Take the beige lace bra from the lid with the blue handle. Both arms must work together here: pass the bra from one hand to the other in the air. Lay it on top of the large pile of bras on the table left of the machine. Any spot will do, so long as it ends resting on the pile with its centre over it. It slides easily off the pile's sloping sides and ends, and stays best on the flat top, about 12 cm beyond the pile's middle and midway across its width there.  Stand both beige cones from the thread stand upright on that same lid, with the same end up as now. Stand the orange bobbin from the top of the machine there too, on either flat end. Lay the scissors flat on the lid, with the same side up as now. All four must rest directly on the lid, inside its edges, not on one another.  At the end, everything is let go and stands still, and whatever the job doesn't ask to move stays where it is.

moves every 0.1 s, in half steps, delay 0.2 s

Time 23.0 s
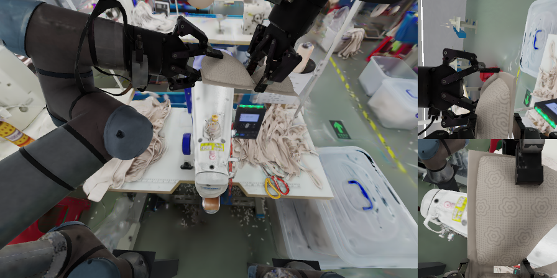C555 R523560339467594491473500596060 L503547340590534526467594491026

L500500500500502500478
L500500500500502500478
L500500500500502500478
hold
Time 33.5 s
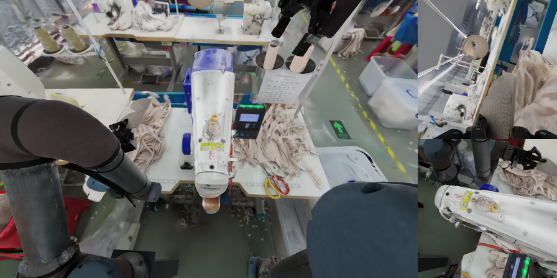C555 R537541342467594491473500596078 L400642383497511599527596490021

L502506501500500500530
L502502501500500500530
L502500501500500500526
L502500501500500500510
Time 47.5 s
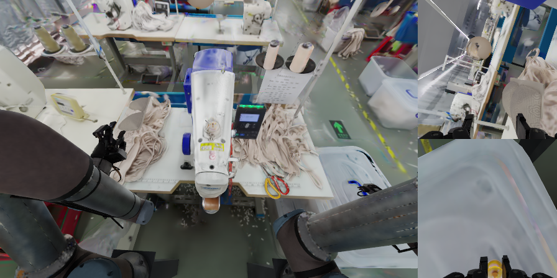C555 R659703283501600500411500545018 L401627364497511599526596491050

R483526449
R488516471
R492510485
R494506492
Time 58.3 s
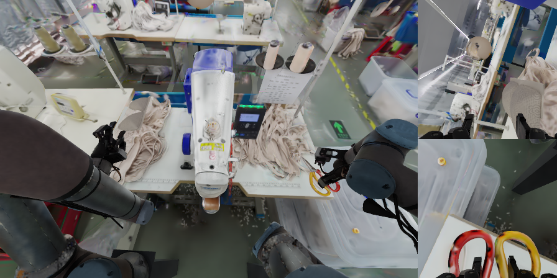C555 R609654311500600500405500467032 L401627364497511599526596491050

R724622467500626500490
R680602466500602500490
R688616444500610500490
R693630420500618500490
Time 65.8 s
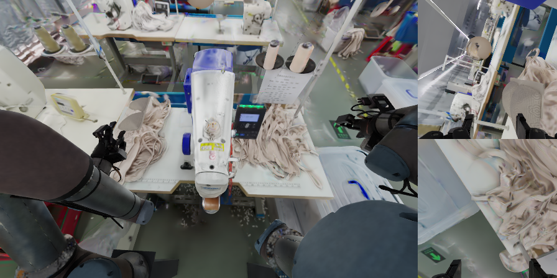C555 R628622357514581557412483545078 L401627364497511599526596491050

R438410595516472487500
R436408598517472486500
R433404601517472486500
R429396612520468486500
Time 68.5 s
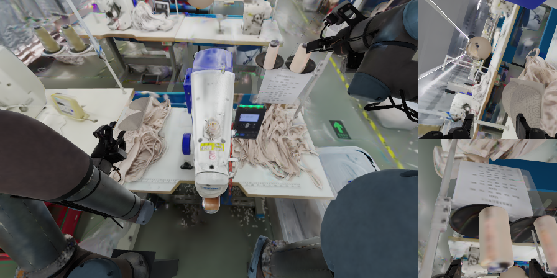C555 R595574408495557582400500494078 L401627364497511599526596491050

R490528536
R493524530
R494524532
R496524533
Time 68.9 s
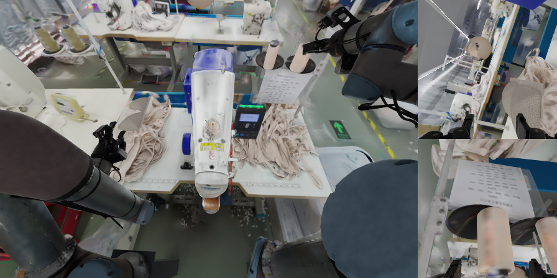C555 R594578412495557582400500494078 L401627364497511599526596491050

R497526537
R498526540
R498528540
R498528540
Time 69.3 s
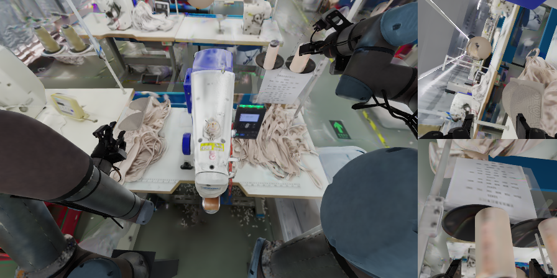C555 R594580416495557582400500494078 L401627364497511599526596491050

R497526537
R497524534
R499522533
R499518526
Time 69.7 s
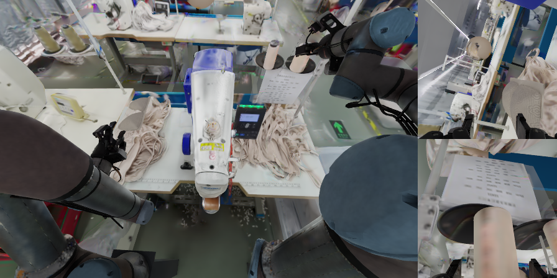C555 R593583421495557582400500494078 L401627364497511599526596491050

R500514521
R500510513500502500460
R501506508500502500460
R499502504500502500460
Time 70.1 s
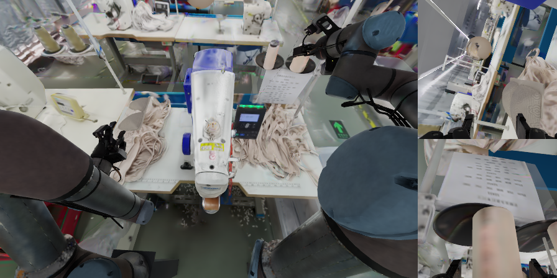C555 R593586424495557582400500494078 L401627364497511599526596491050

hold
R499500502500500500460
R500500500500500500460
R500500500500500500460
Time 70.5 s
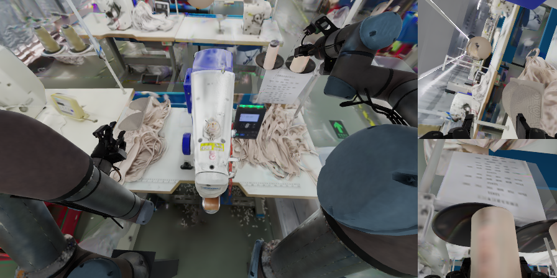C555 R593586424495557582400500494055 L401627364497511599526596491050

R500500500500500500460
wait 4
R500472500
R500444500
R513424466
R526408433
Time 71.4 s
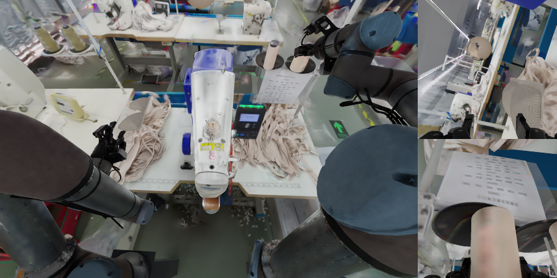C555 R593584424495558582400500494055 L401627364497511599526596491050

R537404400
R547404380
R548408368
R551408362
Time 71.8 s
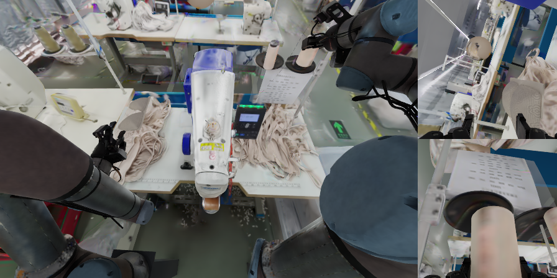C555 R596574416495557582400500495055 L401627364497511599526596491050

R538430393
R526452425
R513474456
R507488477
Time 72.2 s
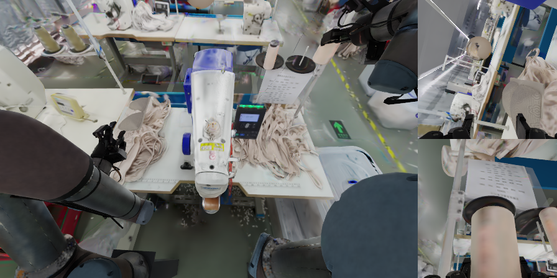C555 R602564402495557582400500495055 L401627364497511599526596491050

R502494488
R501498493
hold
hold
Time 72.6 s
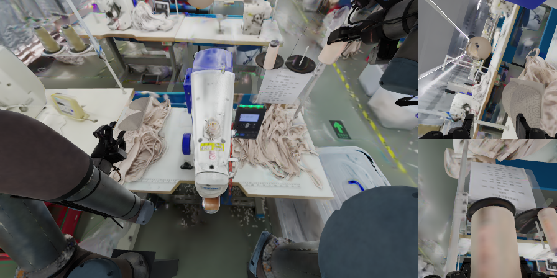C555 R603562399495557582400500495055 L401627364497511599526596491050

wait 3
R518518510
R570566522496500499490
R648640539493498496490
R738730541488496495490
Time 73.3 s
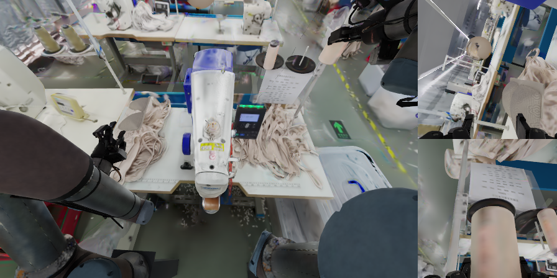C555 R606565400495558582400500494055 L401627364497511599526596491050

R711704532490496497490
R662658519491498498490
R706708498493498499490
R657662494
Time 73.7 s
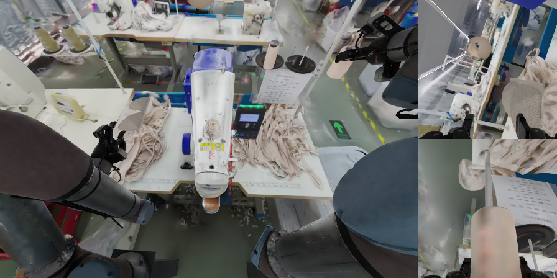C555 R628586404495561579400501493055 L401627364497511599526596491050

R734752465494498500490
R686704466
R642658468
R686722432
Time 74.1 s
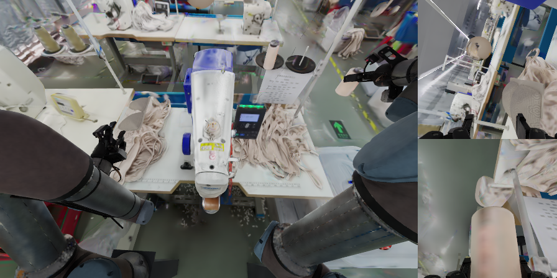C555 R650609403495563578400501492055 L401627364497511599526596491050

R646676442
R701762392502498501490
R657710407
R616660425
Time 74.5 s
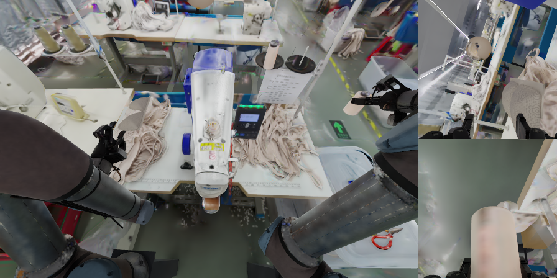C555 R673636394494563577400501492055 L401627364497511599526596491050

R634704388506500502490
R599658411
R623716366507502504490
R592670391506502502490
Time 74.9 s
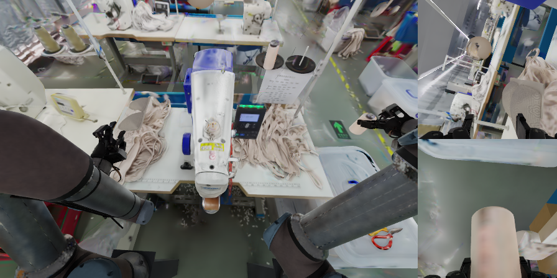C555 R689658383494562578400500491055 L401627364497511599526596491050

R595696366509504502490
R582690362510504501490
R566664378510504501490
R545618410507504501490
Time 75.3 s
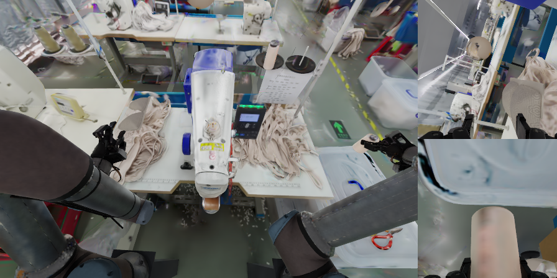C555 R700681368494559580400500493055 L401627364497511599526596491050

R525572445
R512540471
R504520485
R502510494
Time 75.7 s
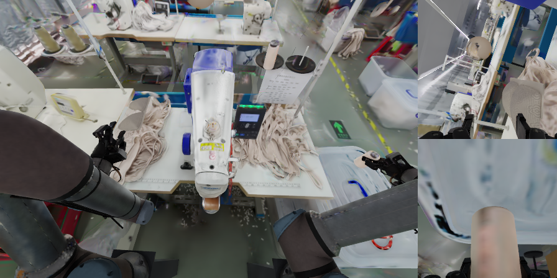C555 R704692359495557582400500494055 L401627364497511599526596491050

R501506496
R501504498
hold
hold
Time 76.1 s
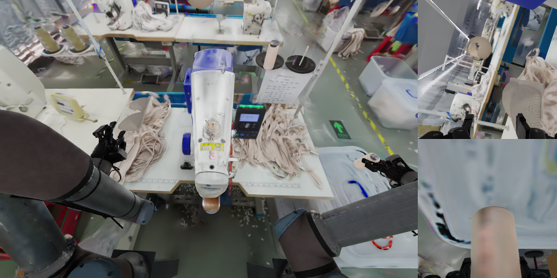C555 R705693358495557582400500494055 L401627364497511599526596491050

hold
hold
R499498502500500500523
R500498500500500500523
R500498500500500500523
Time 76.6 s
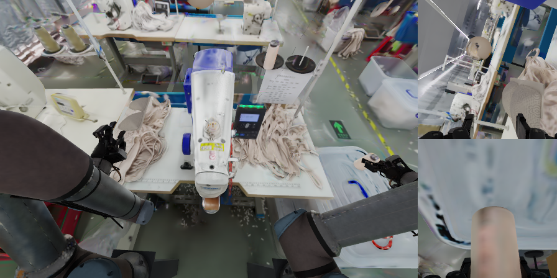C555 R705693358495557582400500494055 L401627364497511599526596491050

R500498500500500500523
R500498500500500500522
R500498500500500500506
hold
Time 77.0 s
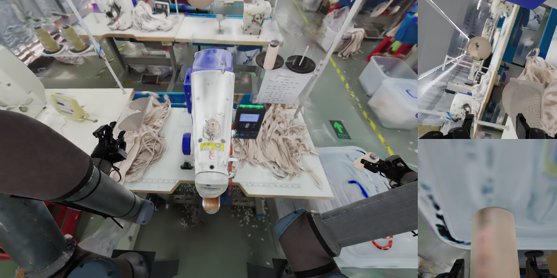C555 R705693358495557582400500494078 L401627364497511599526596491050

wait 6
R501470490
R500438482
R502402470
R503376463
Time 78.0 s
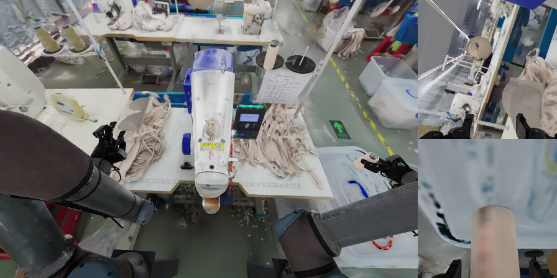C555 R705690358495557582400500494078 L401627364497511599526596491050

R502398470
R501428477
R500458487
R499480492
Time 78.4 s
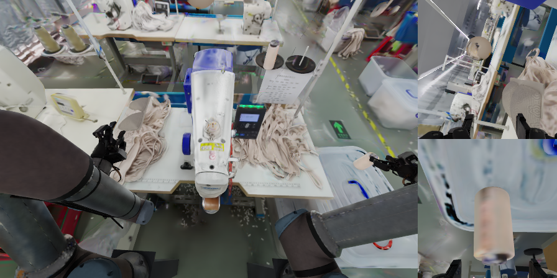C555 R705678354495557582400500494078 L401627364497511599526596491050

R501490496
R500496497
hold
hold
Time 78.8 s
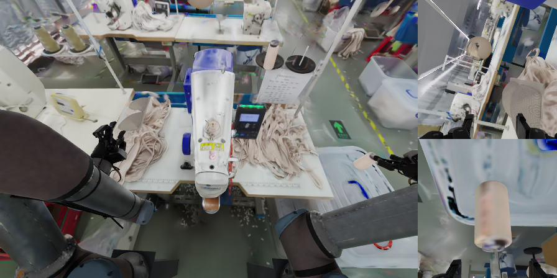C555 R705676353495557582400500494078 L401627364497511599526596491050

hold
hold
R463474513500494500488
R425446523500490500488
R389418535500486500488
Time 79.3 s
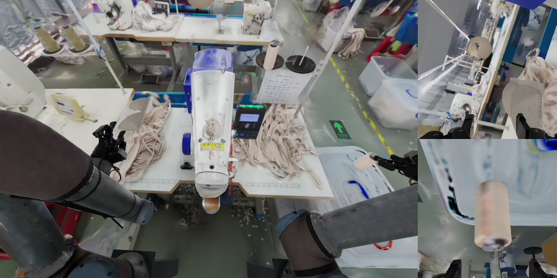C555 R705675353495557582400500494078 L401627364497511599526596491050

R366400541500482500490
R355392545500480500500
R387416535500484500500
R384414535500484500500
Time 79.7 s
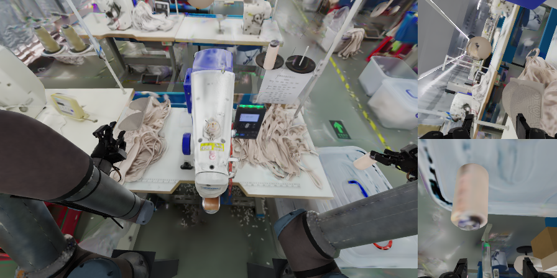C555 R692665357490557581401500488065 L401627364497511599526596491050

R378412536500484500500
R366402541500484500500
R355394545500482500500
R387416535500486500500
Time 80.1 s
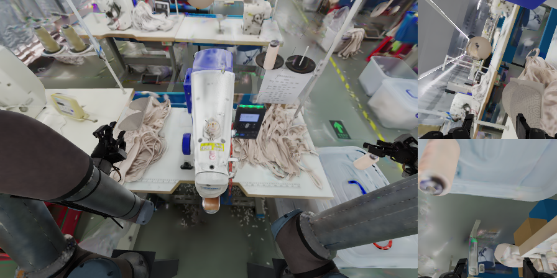C555 R677654362484557581402500481065 L401627364497511599526596491050

R384414535500486500500
R378412536500486500500
R367402540500484500500
R356394543500482500500
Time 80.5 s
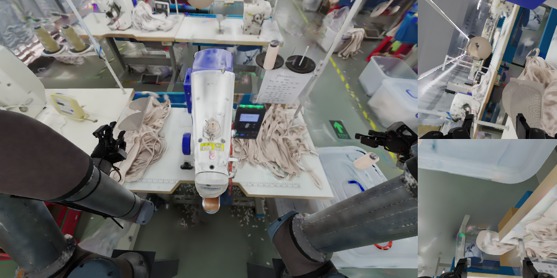C555 R661642367479557579403500474065 L401627364497511599526596491050

R386418532500486500500
R382414534500484500500
R379412534500484500500
R367402540500482500500
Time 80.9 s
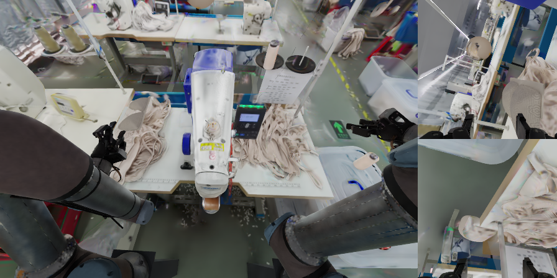C555 R645630372474557578405500468065 L401627364497511599526596491050

R358392548500482500500
R390414538500486500500
R387412541500486500500
R386410548500486500500
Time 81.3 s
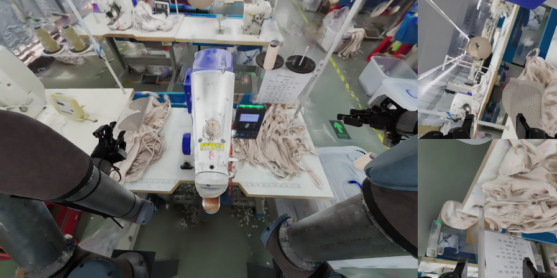C555 R630619376468557576408500461065 L401627364497511599526596491050

R374402559500486500500
R365394570500484500500
R395416556500488500500
R394414560500488500500
